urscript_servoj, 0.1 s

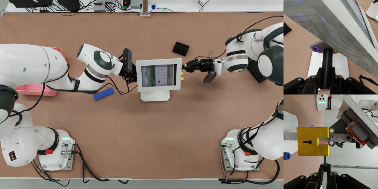R joints 34 25 -26 -140 101 84 106, 403 -197 174, -6 100 -3, -6 3 100, 12. L joints -67 5 16 -137 -92 151 116, 336 41 181, -1 -73 -68, -100 -5 6, 22. Camera -96 30 1036, 36 0 -93, 0 -100 0
servoj([0.5985, 0.4403, -0.4579, -2.4361, 1.7569, 1.4581, 1.8438]) # right
rq_move(222) # right
servoj([-1.1739, 0.0940, 0.2791, -2.3866, -1.6048, 2.6420, 2.0333]) # left
rq_move(191) # left

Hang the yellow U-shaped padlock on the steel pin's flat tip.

servoj([0.6065, 0.4429, -0.4224, -2.4471, 1.8239, 1.4619, 1.8840]) # right
rq_move(255) # right
servoj([-1.1758, 0.0943, 0.2774, -2.3839, -1.6020, 2.6425, 2.0280]) # left
rq_move(254) # left
